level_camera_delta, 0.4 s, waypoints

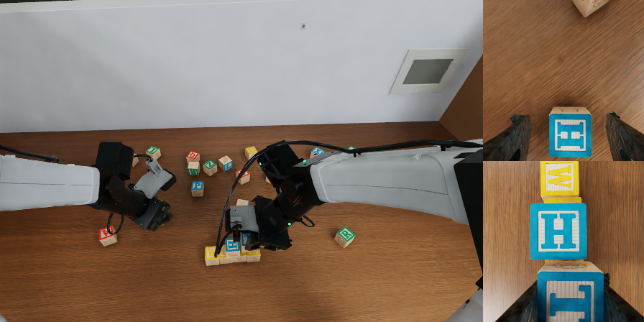R 22 505 274, -49 87 -2, -6 -2 100, 30. L -200 538 369, 27 88 40, 83 0 -55, 59. Camera 569, 1 70 72, 100 -1 0

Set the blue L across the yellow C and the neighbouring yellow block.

R498506496499498498490 L500508498499501500499
